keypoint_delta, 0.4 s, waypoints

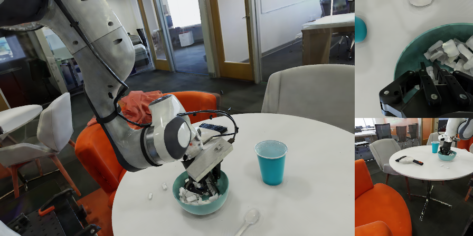R 0 516 548, 26 97 -1, -81 21 -54, 21. Camera 535, -9 40 91, 98 22 0

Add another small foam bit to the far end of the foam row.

R489456501482505488515497511
